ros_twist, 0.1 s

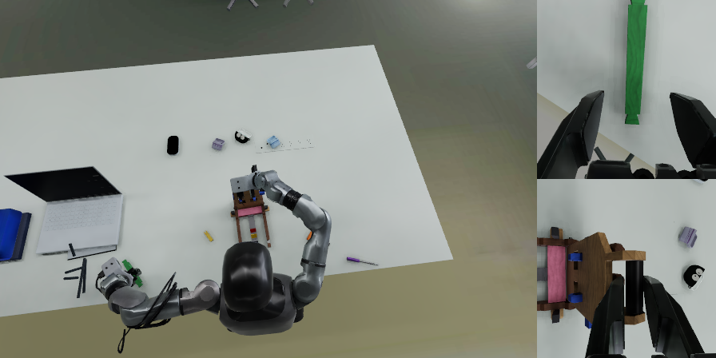R 378 30 195, 31 51 -81, 91 9 40, 14. L 88 471 48, 20 16 -97, 62 -79 0, 55. Camera 24 -35 1083, 38 -3 -93, -7 -100 0

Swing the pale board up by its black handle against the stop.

right_twist: {linear: {x: 0.023, y: 0.001, z: -0.007}, angular: {x: 0.01, y: -0.02, z: 0.00}}
right_gripper: {position: 0.000}
left_twist: {linear: {x: 0.000, y: 0.000, z: 0.000}, angular: {x: 0.00, y: 0.00, z: 0.00}}
left_gripper: {position: 0.056}
